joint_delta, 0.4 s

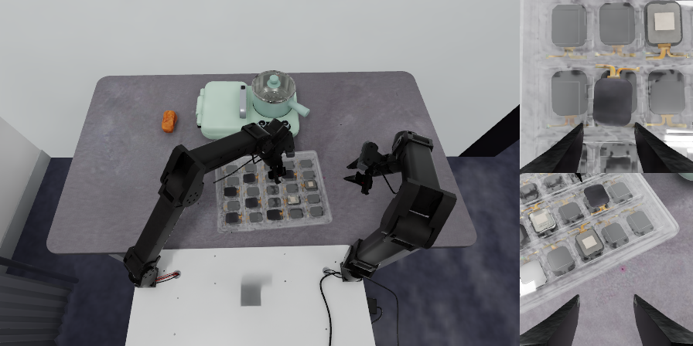R joints -24 88 63 -65 -38 -92, 280 -318 125, 24 56 -79, 92 -39 0, 43. L joints -45 135 112 -46 14 37, 342 -112 44, 3 -41 -91, -100 -8 0, 41. Camera -145 -11 916, 48 -3 -88, -3 -100 2

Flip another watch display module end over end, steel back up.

R500500500500500500501 L492534537489506522503
